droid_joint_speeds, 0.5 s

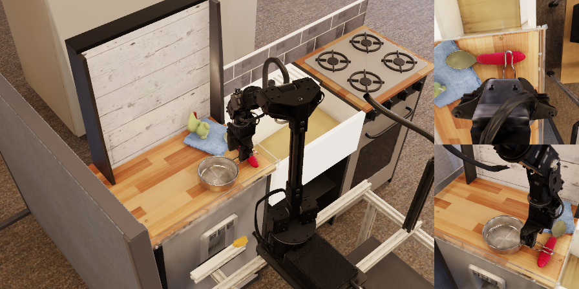R joints -17 6 36 0 47 79, 251 -75 190, 2 0 -100, -100 9 -2, 30. Camera -443 537 1134, 56 -44 -71, -62 -79 0

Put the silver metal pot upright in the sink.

[-0.01, -0.03, 0.05, 0.00, -0.04, -0.08, 0.12]
